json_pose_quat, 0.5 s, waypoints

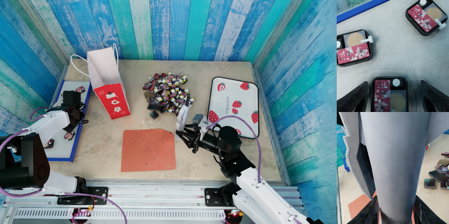R 222 -93 200, 48 86 -18, 83 -51 -23, 32. L 316 423 54, 24 53 -81, 90 -43 -1, 55. Camera -45 -38 839, 47 -1 -88, 1 -100 2
{"right": {"position": [0.222, -0.093, 0.200], "rotation": [0.388, -0.703, -0.307, -0.511], "gripper": 0.032}, "left": {"position": [0.316, 0.423, 0.054], "rotation": [0.167, -0.806, -0.507, -0.256], "gripper": 0.055}}

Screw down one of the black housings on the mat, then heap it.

{"right": {"position": [0.225, -0.091, 0.221], "rotation": [0.393, -0.677, -0.312, -0.538], "gripper": 0.000}, "left": {"position": [0.309, 0.421, 0.046], "rotation": [0.167, -0.810, -0.505, -0.248], "gripper": 0.054}}
